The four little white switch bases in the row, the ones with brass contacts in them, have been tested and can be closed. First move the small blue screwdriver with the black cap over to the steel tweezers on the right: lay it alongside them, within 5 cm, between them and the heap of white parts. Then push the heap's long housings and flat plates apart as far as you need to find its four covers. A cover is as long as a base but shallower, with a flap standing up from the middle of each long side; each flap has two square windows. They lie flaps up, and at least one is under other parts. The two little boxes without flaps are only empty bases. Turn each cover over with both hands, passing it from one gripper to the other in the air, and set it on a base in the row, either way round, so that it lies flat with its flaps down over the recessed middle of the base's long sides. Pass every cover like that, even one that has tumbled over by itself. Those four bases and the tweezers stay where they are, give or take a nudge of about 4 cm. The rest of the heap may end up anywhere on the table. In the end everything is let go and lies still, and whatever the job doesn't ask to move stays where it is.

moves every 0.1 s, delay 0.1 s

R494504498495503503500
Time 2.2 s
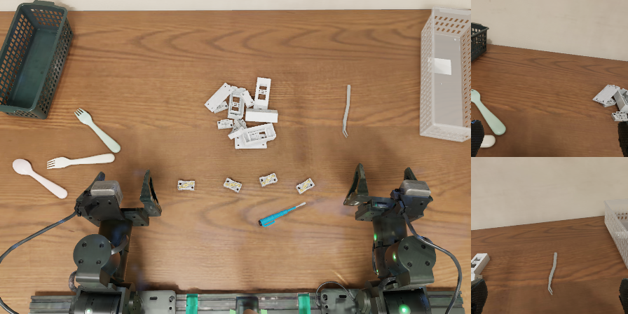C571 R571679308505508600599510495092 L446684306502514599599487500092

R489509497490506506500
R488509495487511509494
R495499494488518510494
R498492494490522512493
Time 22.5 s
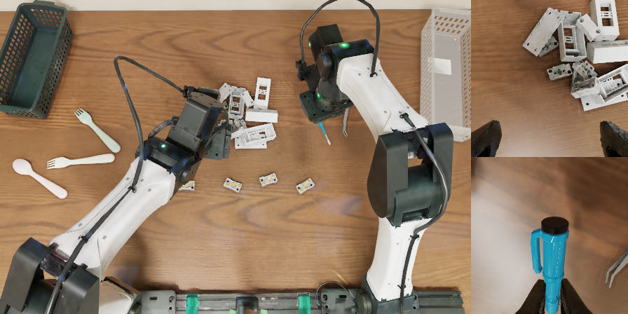C571 R548710347500600501593500537012 L485692333514579559598495482068

R518506522499532501500 L530495519491504498500
R519506522499532501500 L530496518491504498500
R519511523499530501500 L528496517492504498495
R518515521499527501500 L525496515494504498495
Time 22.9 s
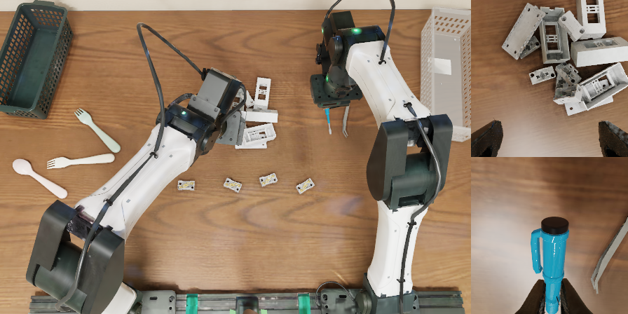C571 R554710355500600501600500509012 L493692337515587548598494479067

R515516517499523501500 L522496513495503498500
R511518511498516501500 L519496510496503498500
R508517508499511501500 L516497509497502498500
R506516506499507501500 L514497507498502498500
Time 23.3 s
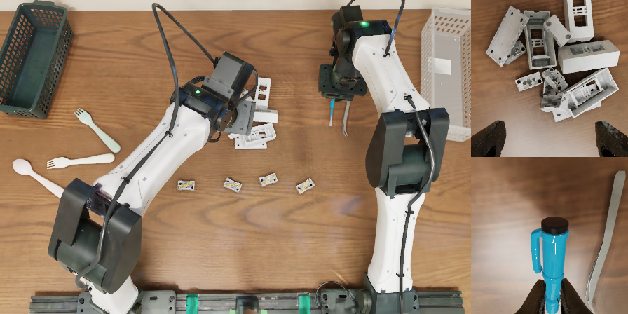C571 R560715362500600501599500487012 L498692341516590540597493477062

R505514504499506501500 L513497506498502499500
R505513506500505501500 L512497505
R504512506500505501500 L512497506499502499500
R504512506500504501500 L511498506498502499500
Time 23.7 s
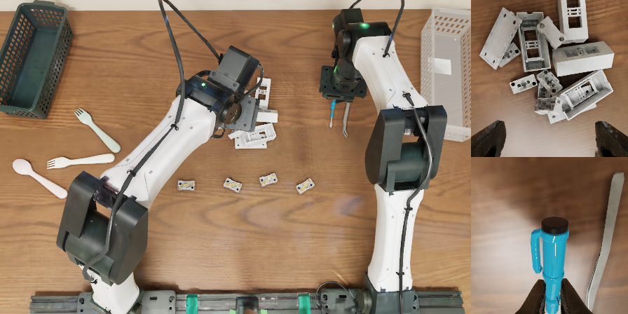C571 R561718362500600500599500484012 L500692342516591538597493476062

R504513506500504501500 L511498506
R504511506500504501500 L509499505
R503509504500504501500 L508498504
R502506503500504501500 L507498503
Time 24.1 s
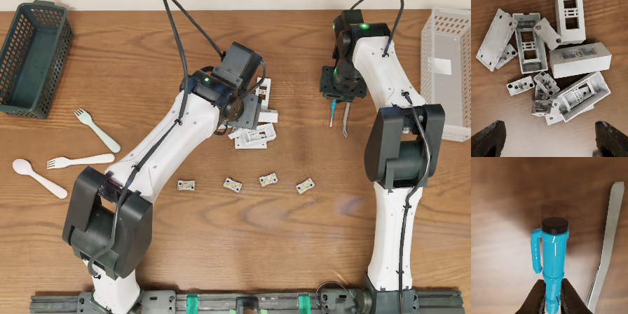C571 R562720364500600500599500483012 L501692343516592536597492476062

R502505503500503501500 L507498503
R501505503500503501500 L507498503
R502506502500503501500 L506499502
R501505500500503501500 L504499501
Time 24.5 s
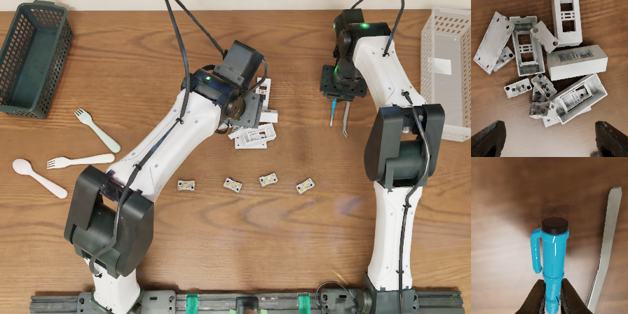C571 R562720364500600500598500483012 L502692344517592536597492475062

R501504500
R500503498
R499503497
R499503497
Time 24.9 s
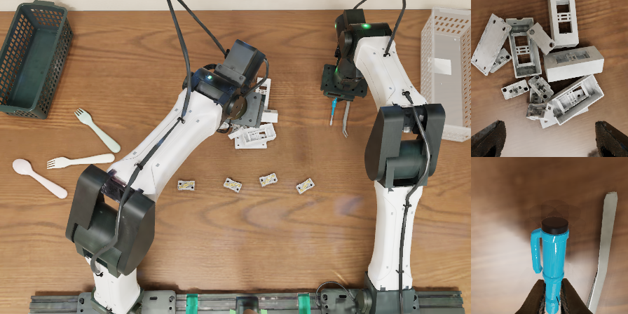C571 R562721365499600501598501480012 L503692344518592536596491475062

R500503497
R500503497
R500502497
R500501498
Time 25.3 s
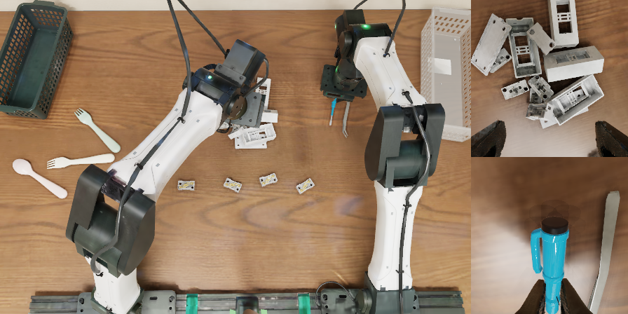C571 R562721365499600501598501480012 L503692344518592536596491475062

R500501498
hold
hold
hold
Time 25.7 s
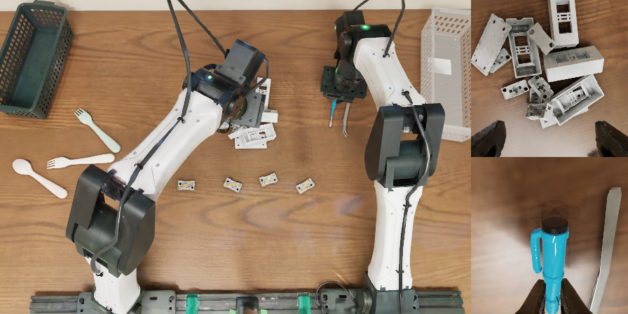C571 R562722364499600500598501480012 L503692344518592536596491475062

hold
R500504499499500499500 L498503501499504502500
R500508498497500499500 L497505502499508503500
R500508498498500499523 L497507503499512504495
R500506499498500500523 L495508504498514505495
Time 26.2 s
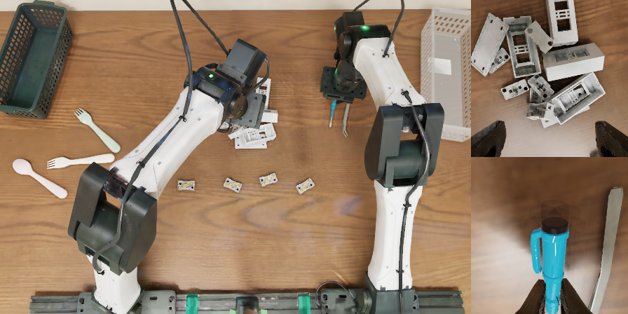C571 R562722364499600500598501480012 L503692344517592535596492472062

R500486503503500500513 L495507504499515505500
R499471508507500500500 L493507506499515505500
R499459499507500500500 L491506506499513505500
R499447490507499500500 L491505507500511504500
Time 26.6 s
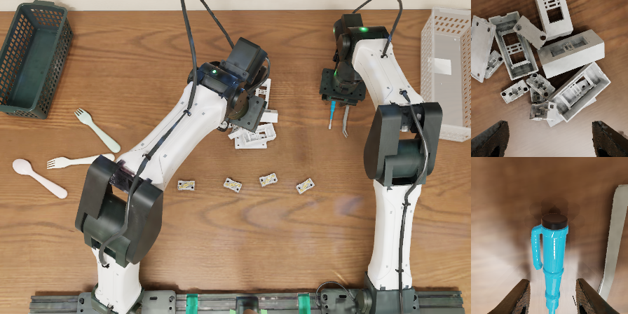C571 R562724363499600498598500480033 L503695344517594529590497457058

R499438484508499501500 L492505506500510504500
R499446490508499501500 L492503505500507503500
R495451487511497505500 L492504505500508503495
R491456483514494509500 L491505506499509504495
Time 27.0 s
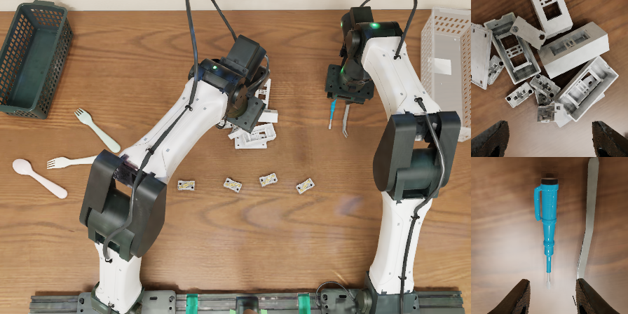C571 R562711359498600503598502480033 L503697345516595527585500448057

R491461485512494508500 L491505506499508503500
R489459491516492510507 L491506506499509503500
R486463494519490512507 L491506505499511504500
R484465489519488514507 L491507506499513504500
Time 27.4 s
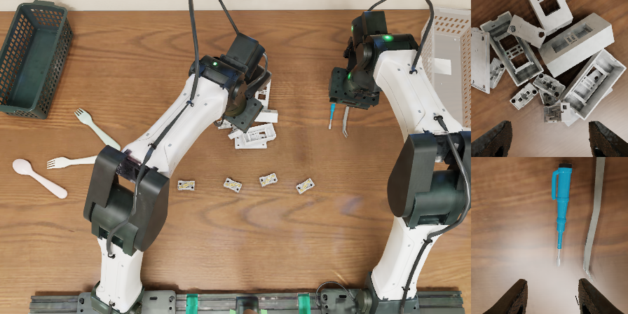C571 R560704355489598515598513485038 L502699345515596524580502440054

R483463488520488515500 L491508507499513505500
R481462489521487516506 L490508507499514505494
R480463488521487516500 L490508507499514505494
R480464488521486516505 L490508506499514505500
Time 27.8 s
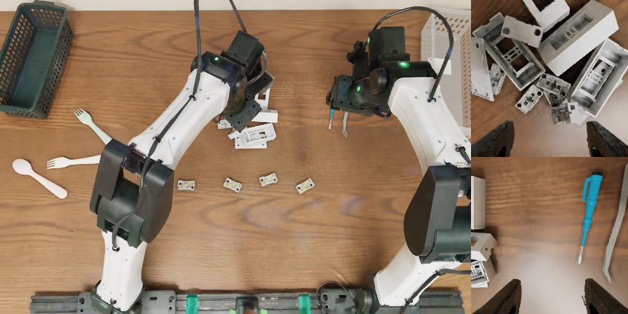C571 R557698352475592530596528495045 L501701346513597520572505431051

R479464487521486516500 L490508507499514505500
R479464487521486516506 L490508507499514506500
R479464486521486516500 L489508507499514506500
R479464485521486516505 L488508507499514506495
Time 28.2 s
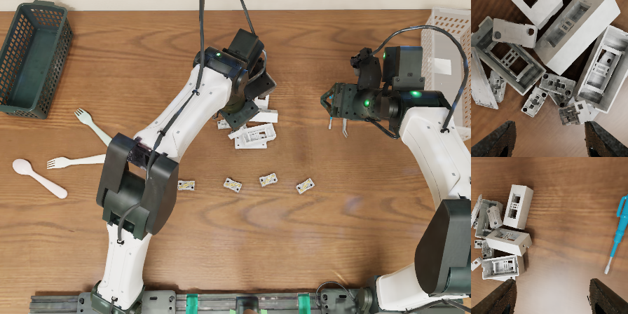C571 R552691349458579545590542511051 L501703347511598517561507421049

R479464484521486516500 L487508508499514506495
R478464484521486516505 L486509508500514506500
R479464483521486516500 L487509508500514507500
R479465482520486516506 L486509507499514507500
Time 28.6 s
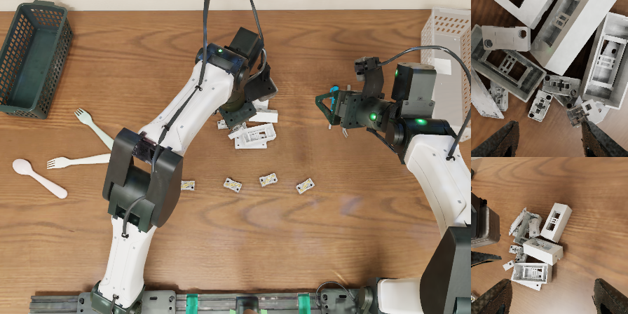C571 R546683346440557556579551533058 L500706348509599513546508412044

R480466481519487516505 L487509508500514507500
R480466480518487517506 L486509508500514507495
R481469479516488517500 L485508508500513507495
R486476482510490513500 L486506507500509506500
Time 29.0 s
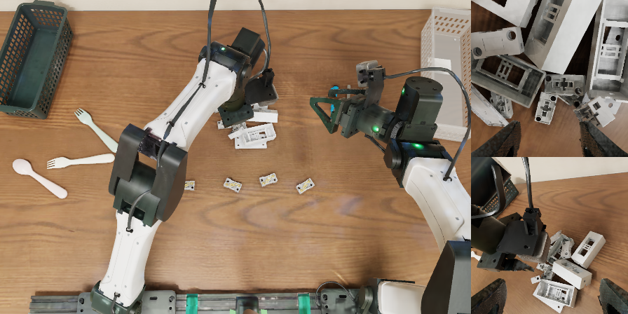C571 R541675343426532559566551555065 L499708349506599511532508406041

R487480483506491511500 L487506507500508506500
R489479486508493510500 L487506507500508506500
R490480487508493509500 L487506507500508505500
R492487489503495507500 L488505505500506504500
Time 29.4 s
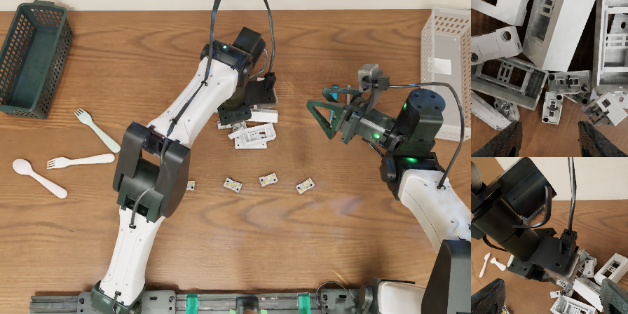C571 R538670341420518557557550565066 L498710350503599510524509403040

R493489490502495506506 L488505505499505504500
R493490491504495506506 L488504505499505504500
R492490492504495506500 L488506506500505505500
R492494492502495506500 L487506506500505505500
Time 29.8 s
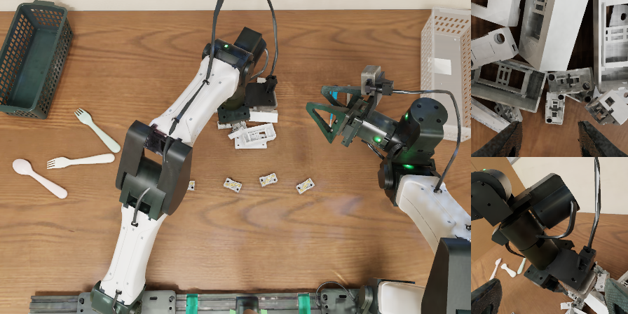C571 R537665338416507554550548572071 L498711351501600509515509402040

R494497494500496505500 L487505505500504504500
R495499495499497503500 L488504504500502503500
R496500497498498502500 L489503504
R497499497 L489503504
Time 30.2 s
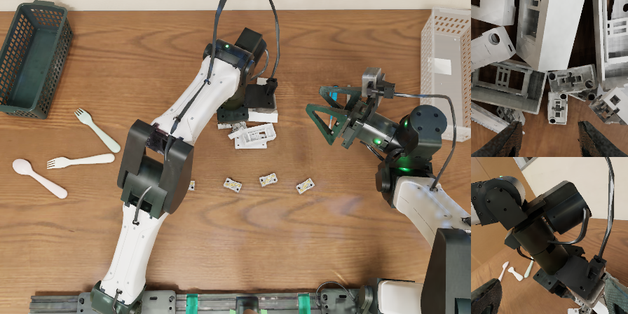C571 R536664337415502552546548574071 L497712351499600509511509401040

R497499498 L489502504
R497499498 L489503504
R497499499 L491502503
R497499499 L494502502
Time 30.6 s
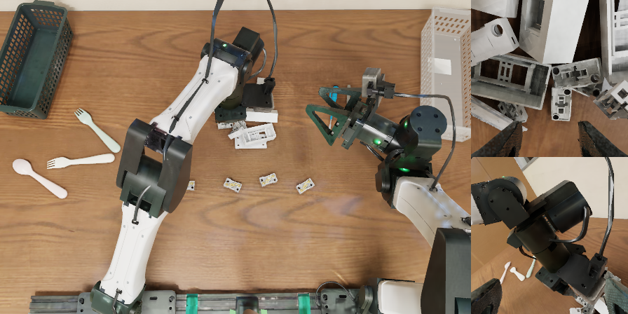C571 R536664337414502551546549574071 L496712352498600509511509401040

R498499499 L498501500
hold
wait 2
L497504498499501496500
L494507497499501492500
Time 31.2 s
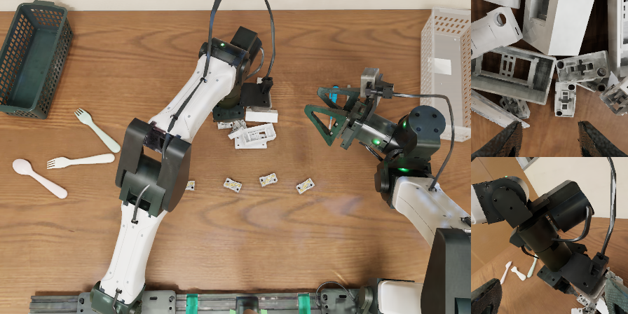C571 R535664336414502551545549574071 L495712353498600509511510401040

L492513493497501494500
L496509491496500495500
L504503494498501496500
L506504494498501496500
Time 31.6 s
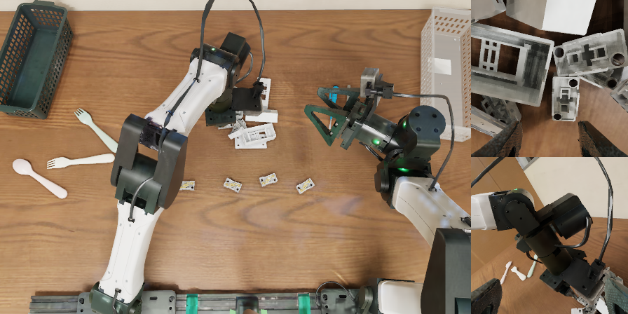C571 R535664336414502551545549574071 L491718352499600506512506401040

L505507493497501497500
L504510492496501498500
L503512491496501498500
L503514491495500499500
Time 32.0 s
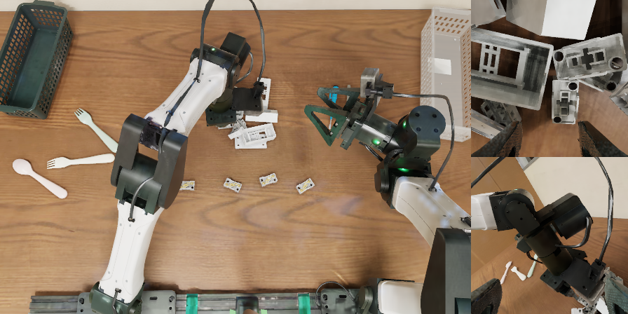C571 R535664336414502551545549574071 L491718352500600506511506401040

L503514491495500499500
L504512491496500498500
L504507493497500498500
L504504493498500498500
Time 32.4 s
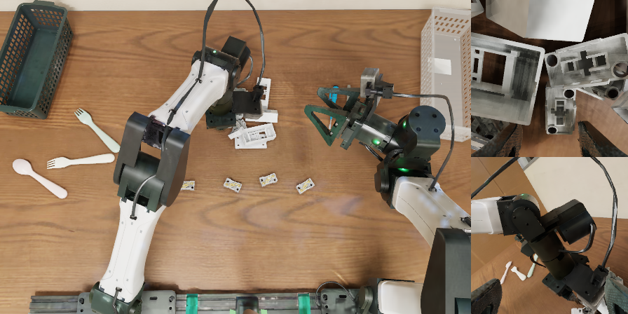C571 R535664336414502551545549574072 L491721351499600503511503401040

L504504494498500498500
L504504493498500498500
L504504493498500498500
L504503494
L504500497
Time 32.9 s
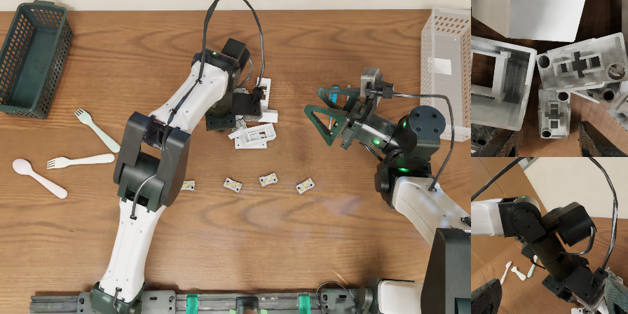C571 R535664336414502551545549574072 L491723350499600502511502401040

L503499499
L502498500
L501498500
L500498500
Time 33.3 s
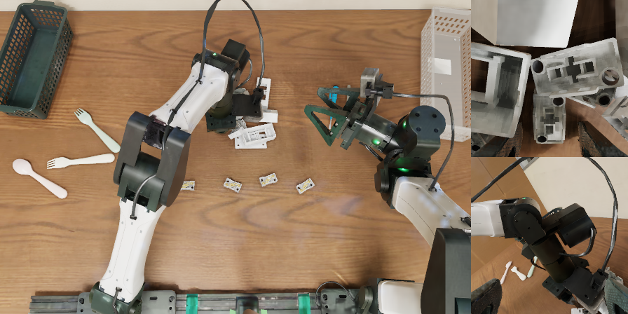C571 R535664336414502551545549574072 L491723350500600501511501401040

L500498501
L500497501
L500497501
L500497501
L500497501
L500497501
L500498501
L500498501
L500498501
L500498501
L500498501
L500498501
L500498501
L500498501500500500474
L500498501500500500474
L501498501500500500488
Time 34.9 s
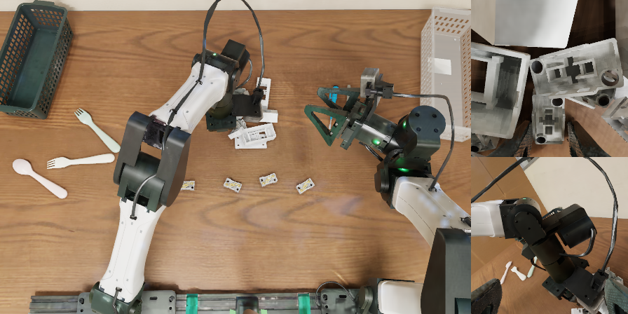C571 R535664336414502551545549574072 L491723349500600501511501401026

L501498501501500499494
L501498502501500499494
L500498501500500500494
L501498500500500500504
L501498501
L501498502
L501498502
L501498502
L501498502
hold
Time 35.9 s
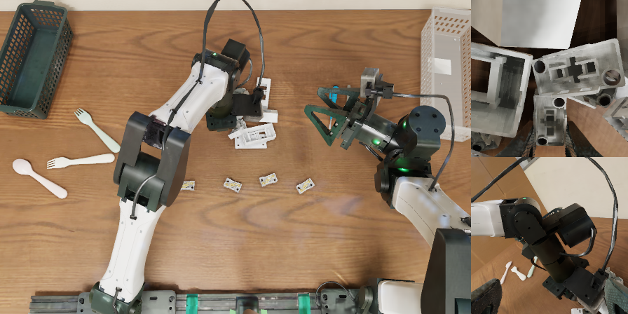C571 R535664336414502551545549574072 L491723350501600501511501401021

hold
hold
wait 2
R497501499496498501500 L501488502503500499500
R493501497492496502500 L502476506506501497500
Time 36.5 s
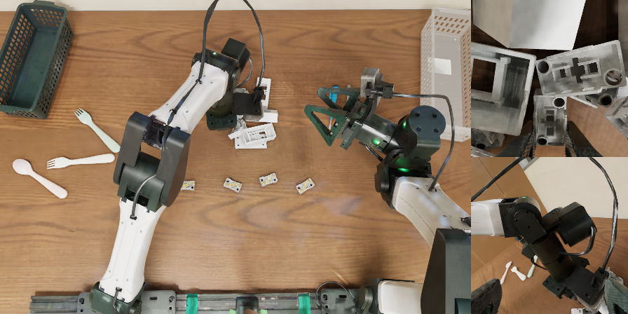C571 R535664336414502551545549574072 L491723350501600502512502401021

R491501496490495503500 L500463498507499495500
R491497497491495503500 L497456489506498494500
R492495498493495503500 L495462480503497494500
R491493499492495504500 L498476480503494489500
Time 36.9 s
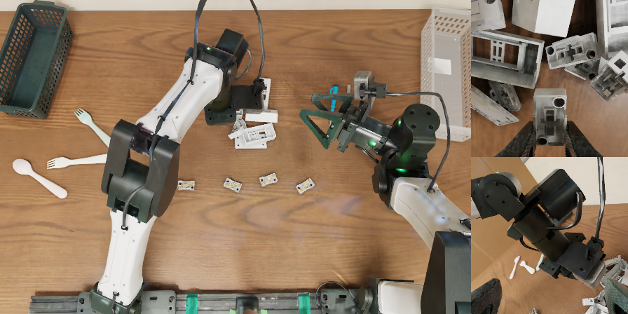C571 R533667335412505547541558570072 L492710350505599510513509401021

R490492499491494504500 L499489480503491484500
R489492500489494505500 L500495481502489480500
R489491500490493505500 L500495481502489478500
R489492500489493505500 L503494481502490477500
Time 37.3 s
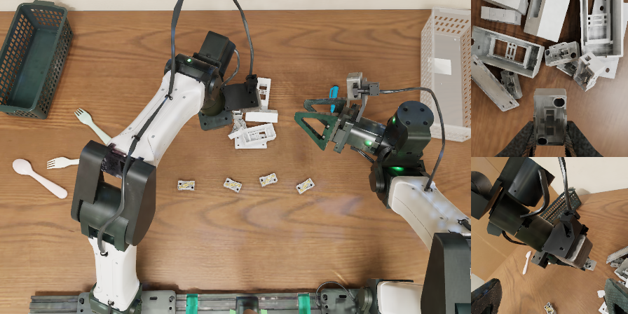C571 R529668333410507542536566566072 L492702346521596520522516404021

R489494500488493505500 L504494479501491477500
R489495500487493505500 L505494479500492476500
R489496500486493505500 L504495479500492475500
R489498501486493505500 L504495478500494474500
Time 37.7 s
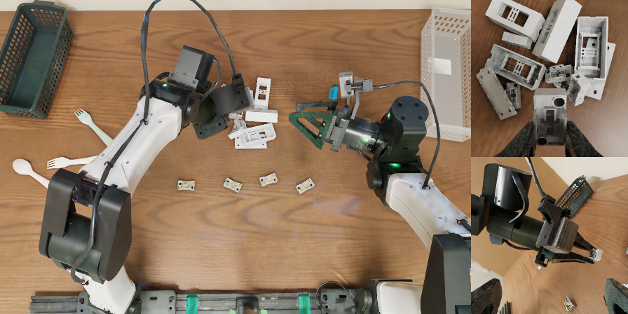C571 R526667331407508536529574560072 L493696343542585532535517408021

R488499501486493505500 L505495477500495474500
R488500501485493504500 L506494476500498474500
R489500501485493504500 L506494475499499474500
R489499502486493505500 L505494475499501474500
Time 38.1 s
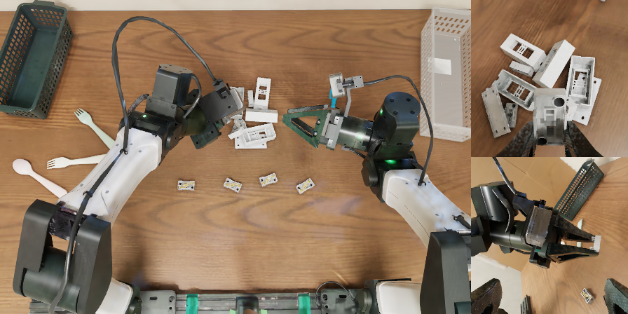C571 R522667329405508529522583551072 L495691339561567542544515412021

R489499502486493505500 L505494474498503474500
R488500501485493505500 L505494473498506475500
R489498501485493504500 L506494472498508475500
R489498501485493504500 L506494471499510476500
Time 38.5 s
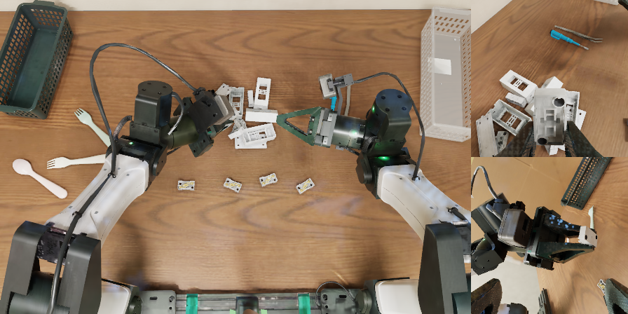C571 R519668328403507522516590541072 L496684335578544545546511412021

R489499502485493505500 L506494470498513477500
R488500501485493505500 L506495469498516480500
R488501501484493504500 L505495469498518481500
R489501501484493504500 L505499470497519485500
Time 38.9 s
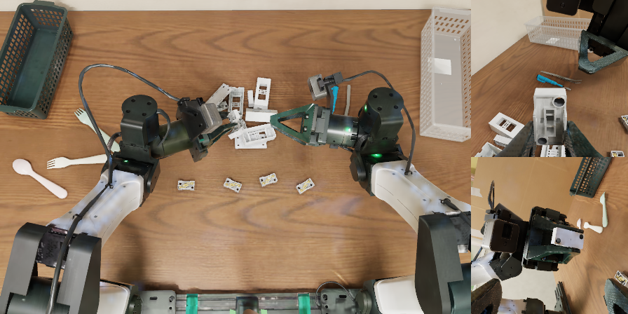C571 R515669326401506515510595531072 L498675330591518539537512408021

R491499502486493504500 L504508472493519489500
R492499503487494503500 L503512476492517492500
R493500503488495502500 L502514480492514495500
R494499504491496502500 L502516482491512497500
